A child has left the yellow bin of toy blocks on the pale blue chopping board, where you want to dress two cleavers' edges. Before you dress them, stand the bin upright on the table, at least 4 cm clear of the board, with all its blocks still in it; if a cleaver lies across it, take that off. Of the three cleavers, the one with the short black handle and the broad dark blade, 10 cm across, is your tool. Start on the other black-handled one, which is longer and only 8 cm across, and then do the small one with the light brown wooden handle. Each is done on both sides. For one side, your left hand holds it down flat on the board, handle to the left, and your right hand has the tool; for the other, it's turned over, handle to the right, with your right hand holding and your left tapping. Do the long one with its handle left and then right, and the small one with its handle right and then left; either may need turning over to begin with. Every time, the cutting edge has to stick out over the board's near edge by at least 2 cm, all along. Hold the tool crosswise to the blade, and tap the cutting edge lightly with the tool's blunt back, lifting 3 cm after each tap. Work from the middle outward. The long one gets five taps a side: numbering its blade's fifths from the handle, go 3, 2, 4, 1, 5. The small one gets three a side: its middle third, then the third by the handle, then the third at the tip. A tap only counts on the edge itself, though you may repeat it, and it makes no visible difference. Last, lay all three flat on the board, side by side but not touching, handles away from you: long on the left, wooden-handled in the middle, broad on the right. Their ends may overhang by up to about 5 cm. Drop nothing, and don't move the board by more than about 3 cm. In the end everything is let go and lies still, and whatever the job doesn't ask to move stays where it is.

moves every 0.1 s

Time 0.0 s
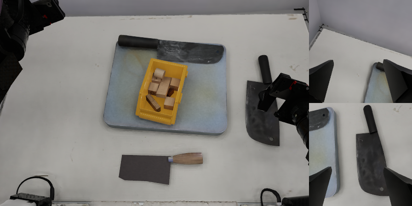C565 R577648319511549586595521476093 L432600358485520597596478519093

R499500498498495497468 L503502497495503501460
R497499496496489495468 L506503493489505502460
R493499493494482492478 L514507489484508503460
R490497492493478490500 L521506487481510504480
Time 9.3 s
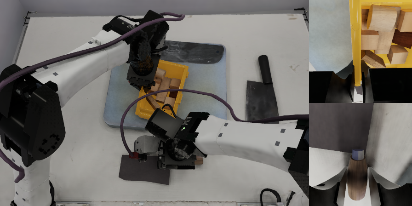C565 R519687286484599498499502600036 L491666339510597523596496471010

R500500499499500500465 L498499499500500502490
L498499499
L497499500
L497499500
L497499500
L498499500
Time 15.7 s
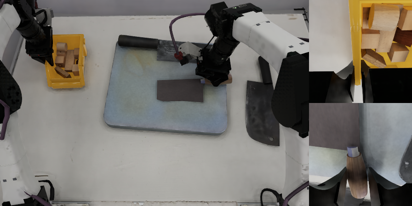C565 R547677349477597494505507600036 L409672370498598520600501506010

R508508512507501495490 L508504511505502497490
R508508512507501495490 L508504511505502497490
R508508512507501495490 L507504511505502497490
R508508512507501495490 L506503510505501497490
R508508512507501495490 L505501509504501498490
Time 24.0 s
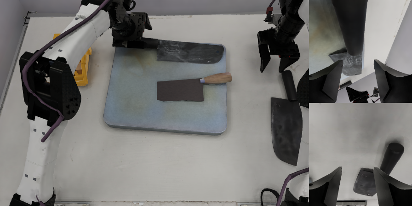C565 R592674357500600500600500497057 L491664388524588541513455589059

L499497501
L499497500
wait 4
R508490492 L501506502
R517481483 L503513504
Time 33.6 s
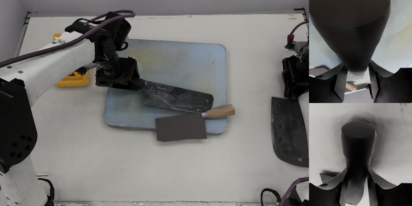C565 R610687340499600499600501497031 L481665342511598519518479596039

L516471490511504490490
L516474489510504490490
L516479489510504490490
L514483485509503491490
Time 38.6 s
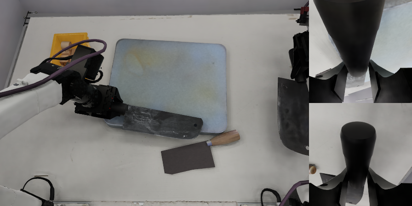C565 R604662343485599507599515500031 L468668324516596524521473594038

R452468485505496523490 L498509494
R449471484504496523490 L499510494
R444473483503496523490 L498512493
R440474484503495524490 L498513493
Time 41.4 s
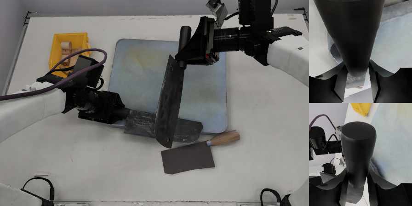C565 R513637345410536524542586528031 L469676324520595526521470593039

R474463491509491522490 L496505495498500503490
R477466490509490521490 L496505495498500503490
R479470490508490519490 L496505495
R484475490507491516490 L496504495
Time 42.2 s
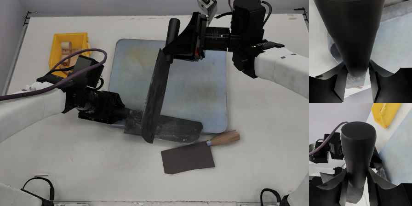C565 R504631345404515523523591535031 L469676324520595526521470593039

R489490490505492511490 L496504496
R493488490505493510490 L496504496
R496487490505494508490 L497504496
R498488489505494507490 L497504496
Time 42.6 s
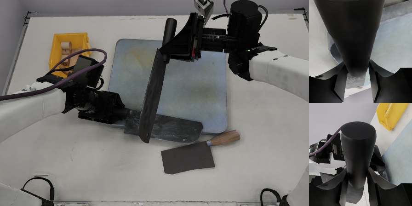C565 R502630345403510522518591537031 L469676324520595526521470593039

R498491489504494505490 L497504496
R498493489503495505490 L496504497
R498494491503496504490 L496503497
R498493495504497504490 L497503497
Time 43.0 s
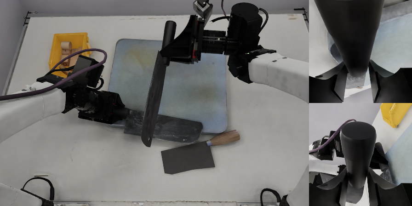C565 R502630343402508518514592536031 L469676324520595526521470593039

R498492499505498503490 L497503497
R499493502505500502490 L497503497
R500496503504501501490 L497503497
R500499504 L498502497
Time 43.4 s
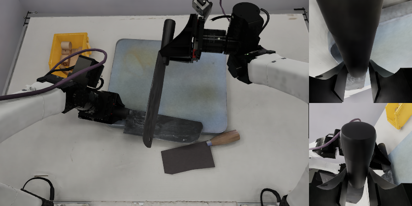C565 R502628342401505516511591540031 L469676324519595526521470593039

R500500503 L498502497
R500501503 L498502497
R500501503 L498502497
R500501503 L498502497
R500501503 L498502497
R500501503 L498502498
R500501503 L498502498
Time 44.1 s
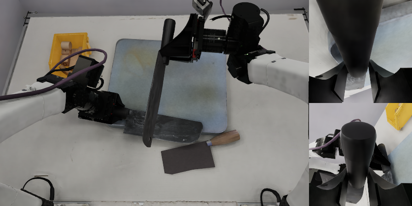C565 R502628342402505517511590541031 L469676324519595526521470593039

R500501502 L497502498
L498502498
L498502497
L498502497
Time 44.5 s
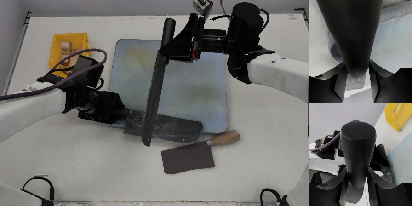C565 R502628343402505518512590541031 L469676324519595526521470593039

L498502497
L498502498
L498502497
L498502497
R504513500500499500490 L498502498
R507528501500498501490 L498502498
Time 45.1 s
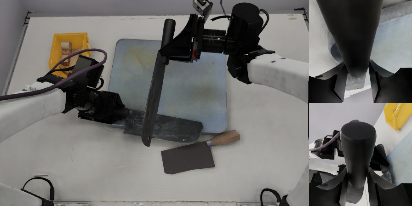C565 R502629343402505518512590541031 L469676324519595526521470593039

R510542501500497502490 L497502498
R508538498500496502490 L498502498
R509538496500496502490 L498502497
R507532495502497502490 L498502497
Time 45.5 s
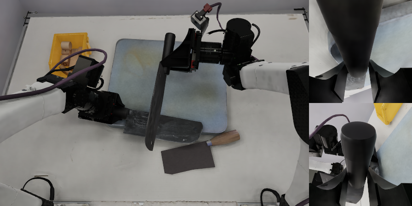C565 R503643344402506517512592538031 L469676324519595526521470593039

R505520494504497503490 L498502497
R504523493503497502490 L498502497
R504525493502497502490 L498502497
R504525493502497502490 L498502497
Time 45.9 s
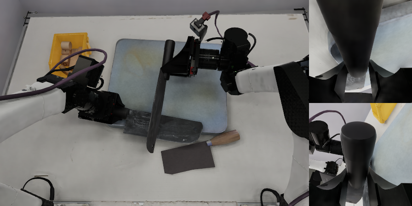C565 R503651344401505516511591540031 L469676324519595526521470593039

R504526493501497502490 L498502498
R504523493501497501490 L498502497
R504519493502497501490 L498502497
R505513494505498501490 L498502497
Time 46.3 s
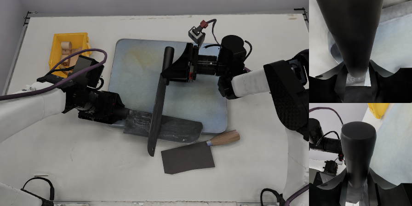C565 R503657344401505515510593535031 L469676324519595526521470593039

R505511495506498501490 L498502497
R505487495507498500490 L498502498
R505464495507499500490 L498502498
R505447496507499500490 L498502498
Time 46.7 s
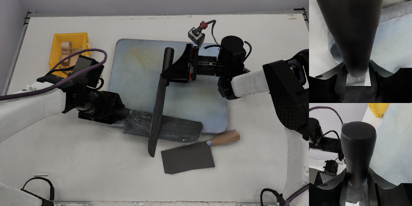C565 R503657343401505515510593534031 L469676324519595526522470593038

R505430496507499501490 L498502498
R489439499506499501490 L498502497
R474457502504499501490 L498502497
R461477506 L498502497
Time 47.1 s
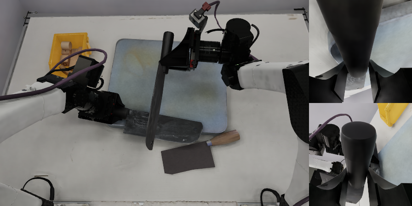C565 R500641344401503515509591541031 L469676324519595526522470593038

R466490503 L498502497
R479512502 L498502498
R495531505 L498502498
R503531508 L498502498
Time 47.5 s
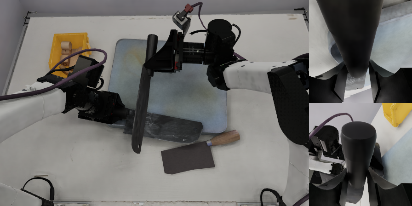C565 R491644343401505512509591540031 L469676324519595526522470593038

R505529507 L498502497
R505524505503502502490 L498502497
R504520502505501503490 L498502497
R504522501504501502490 L498502497
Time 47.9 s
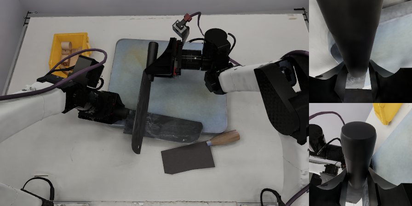C565 R491653344401505513510592539031 L469676324519595526522470593038

R505522499503501501490 L498502497
R505518499503501501490 L498502497
R505511500505501502490 L498502497
R505510500505501501490 L498502497
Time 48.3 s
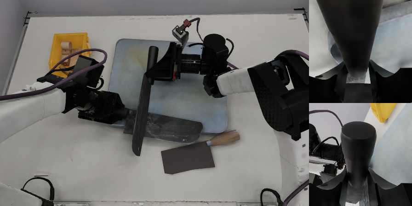C565 R491657344401505513509593536031 L469676324519595526522470593038

R505487500506501501490 L498502497
R505464500506501500490 L498502497
R505447500507501500490 L498502497
R505429500507501501490 L498502497
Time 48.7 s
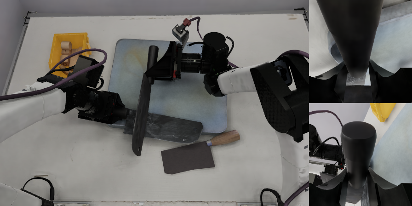C565 R491654344401507513511593535031 L469676324519595526522470593038

R505435500507501502490 L498502497
R504451501506501502490 L498502497
R503471503504501502490 L499502497
R503483503 L499502497
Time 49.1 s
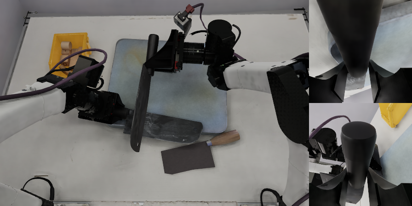C565 R492643344401505513510592538031 L469676324519595526522470593038

R503484503 L498502497
R503483503503501501490 L498502498
R503483503504501501490 L498502498
R503483503504500502490 L498502497
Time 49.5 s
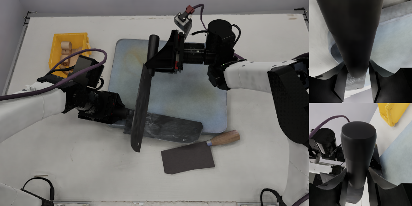C565 R492644344401506514511592537031 L469676324519595526522470593038

R502482502505500502490 L498502497
R500485501504500502490 L498502497
R499492499503499501490 L498502497
R499498498 L498502497
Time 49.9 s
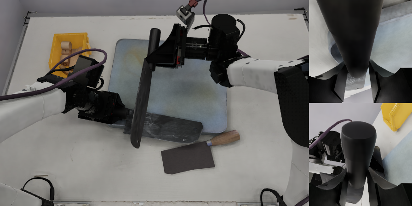C565 R493639345401504515510591541031 L469676324519595526522470593038

R499503499 L498502497
R499504498 L498502497
R499504498 L498502497
R499504498 L499502497
R499504498 L499502497
R499504499 L499502497
R499504499 L498502498
R500504499 L498502498
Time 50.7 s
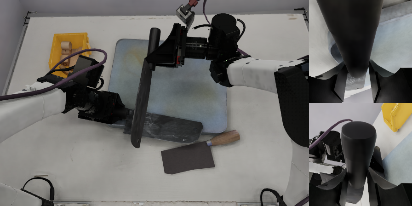C565 R493638345401504514509591541031 L469676324519595526522470593038

R500504500 L498502498
R500504500 L498502498
R500504500 L498502497
R500504500 L498502497
R515505498 L498502497
R529505496 L498502497
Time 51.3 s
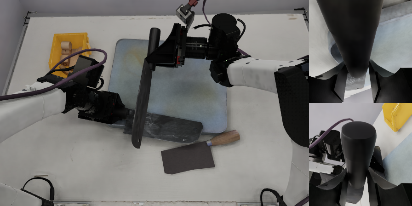C565 R493638344401503513509590542031 L469676324519595526522470593038

R543506493499501499490 L498502497
R539506493 L498502497
R540499490 L498502497
R538491487 L498502497
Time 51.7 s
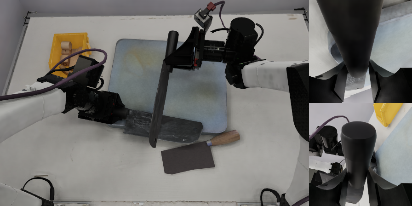C565 R506642346402505517511591539031 L469676324519595526522470593038

R544491483 L499502497
R534492483 L498502497
R523510487 L498502497
R509528489 L498502498
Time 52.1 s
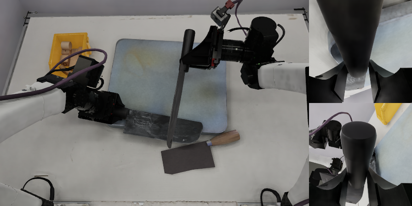C565 R516640344402503517510590543031 L469676324519595526522470593038

R502531488 L498502497
R500540489495499499490 L499502497
R500545491493500499490 L499502497
R500545492494500499490 L498502497
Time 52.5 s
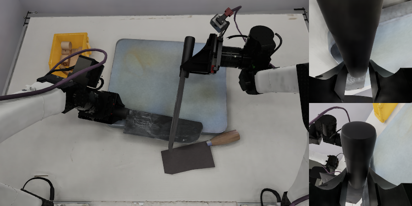C565 R516646343401502516509588546031 L469676324519595526522470593038

R500543493494500499490 L498502498
R500539492494500499490 L498502498
R500535491495500499490 L498502497
R500530492 L498502497
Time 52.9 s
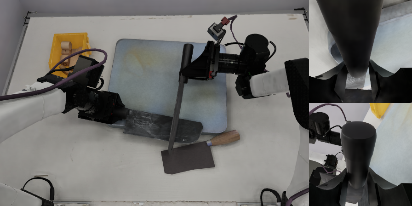C565 R516654343401502516508591541031 L469676324519595526522470593038

R500526492 L499502497
R500500493 L499503497
R500475493 L499503497
R500458493 L499503497
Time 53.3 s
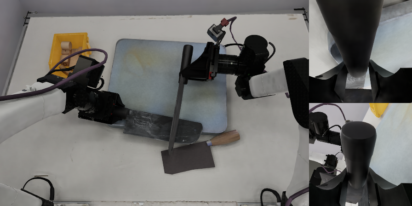C565 R516654343401502516509591541031 L469676324519595526522470593038

R500443493 L499503497
R485455496 L500502497
R470477500494501499490 L499502497
R456497505491501498490 L500502497
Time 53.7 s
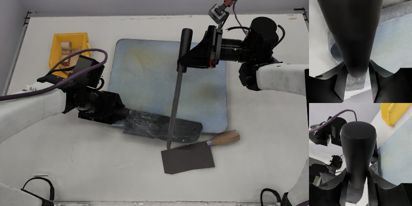C565 R512637341401500513507586551031 L469676324519595526522470593039

R465509505489502498490 L499502497
R466512510488504498490 L500502497
R467514514488506497490 L499502497
R461513519488507497490 L500502497
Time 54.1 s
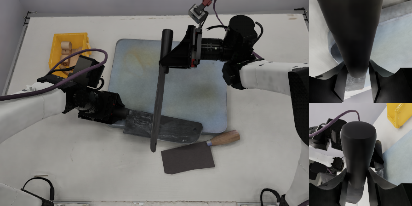C565 R500637342401500510505587550031 L469676324519595526522470593038

R470510517490507498490 L499502497
R465509513490506498490 L500502497
R464510512490505498490 L499502497
R457509515491505498490 L500502497
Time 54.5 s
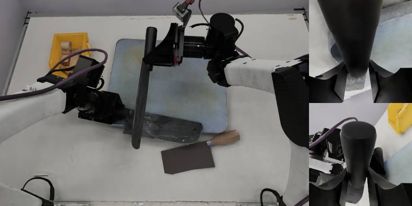C565 R489636344401500510505587548031 L469676324519595526522470593038

R468508515492506498490 L500502497
R481524511492506497490 L500502497
R494539508492506497490 L499502497
R500539509492505498490 L499502497
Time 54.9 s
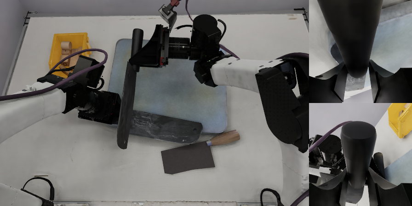C565 R482641344401502510506588547031 L469676324519595526522470593038

R501542509493506498490 L499502497
R502539507495505499490 L500502497
R503534505497505500490 L500502497
R504534503497504500490 L500502497
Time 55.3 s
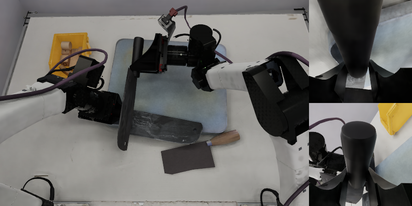C565 R481650346401502511507589545031 L469676324519595526522470593038

R504534502496504499490 L499502497
R504533502495504499490 L499502497
R504526502496504499490 L499502497
R504523502498504499490 L500502497
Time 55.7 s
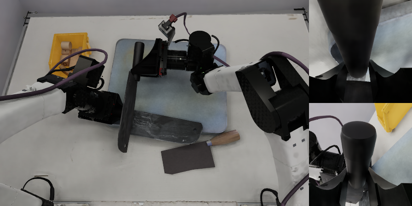C565 R481654346401502512506591542031 L469676324519595526522470593038

R504498502499504498490 L500502497
R505474502500504498490 L500502497
R505457502500504498490 L499502497
R505440502500504498490 L499502497
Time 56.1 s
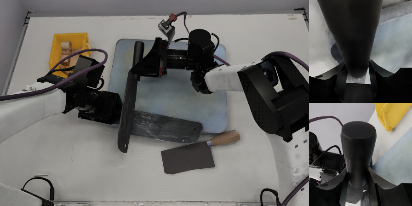C565 R481651346401503512508591541031 L469676324519595526522470593038

R504445503501504499490 L499502497
R503460503501504500490 L500502497
R503480505500504499490 L500502497
R502494505497503498490 L500502497
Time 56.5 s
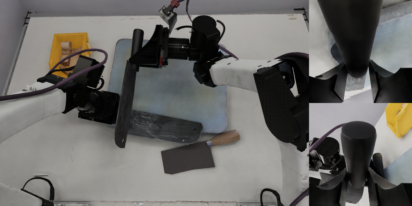C565 R481640345401502512507590544031 L469676324519595526522470593038

R502496505497503498490 L499502497
R502493505498503499490 L499502497
R502491505500503500490 L499502497
R502489505501503501490 L500502497
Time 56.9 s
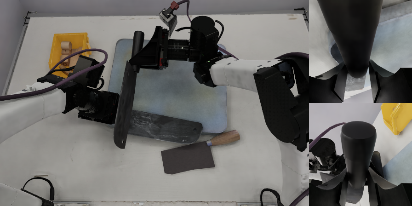C565 R482642346401505513510591539031 L469676324519595526522470593038

R502488503502502501490 L500502497
R501488502503501502490 L500502497
R500490500 L499502497
R500494499 L499502497
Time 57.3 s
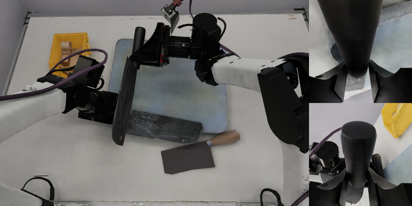C565 R482639347401505516511591541031 L469676324519595526522470593038

L499502497
L500502497
L500502497
L500502497
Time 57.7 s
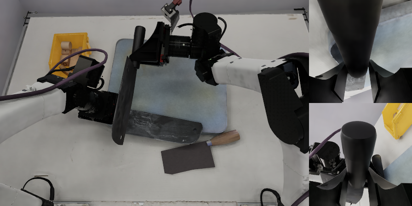C565 R482639347401504516510590542031 L469676324519595526522470593038

L499502497
R500502499 L499502497
R500503499 L499502497
R500504498 L500502497
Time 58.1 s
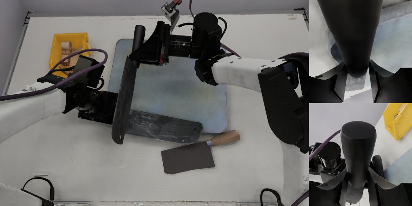C565 R482638347401503516510590542031 L469676324519595526522470593038

R500504499 L500502497
R515505496 L500502497
R529506494 L499502497
R543507492 L499502497
R550505490 L500502497
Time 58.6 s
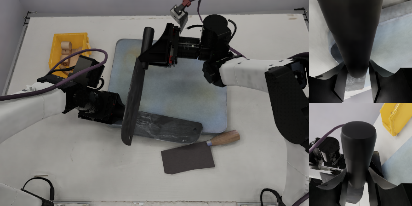C565 R490640347402503517510591541031 L469676324519595526522470593038

R550502489500499499490 L500502497
R547501485 L500502497
R545503483500496499490 L499502497
R545508482500496498490 L499502497
